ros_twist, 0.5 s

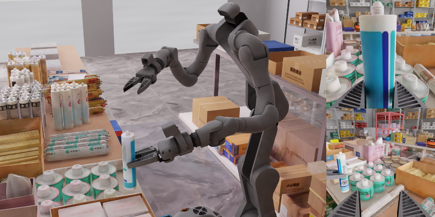R 538 68 288, 67 70 -26, 72 -69 0, 65. L 646 487 147, 96 -9 -26, -10 -100 -1, 45. Base. Camera 912 1753 825, -28 -90 -34, -96 30 0

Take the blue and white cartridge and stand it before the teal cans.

right_twist: {linear: {x: 0.000, y: 0.000, z: 0.000}, angular: {x: 0.00, y: 0.00, z: 0.00}}
right_gripper: {position: 0.066}
left_twist: {linear: {x: -0.028, y: 0.155, z: -0.043}, angular: {x: -0.05, y: 0.01, z: 0.23}}
left_gripper: {position: 0.033}
cmd_vel: {linear: {x: 0.000, y: 0.000}, angular: {z: 0.000}}
